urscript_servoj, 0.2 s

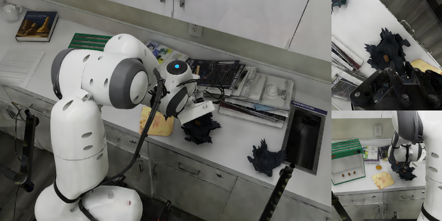R joints 27 23 -26 -134 10 167 -56, 564 -26 189, 20 -12 -97, -73 64 -23, 30. Camera -135 -285 1227, 52 28 -80, 47 -88 0
servoj([0.4651, 0.4080, -0.4482, -2.3464, 0.1703, 2.9206, -0.9697])
rq_move(167)

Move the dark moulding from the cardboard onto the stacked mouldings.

servoj([0.2373, 0.4315, -0.3434, -2.3107, 0.2840, 2.9031, -1.1335])
rq_move(254)
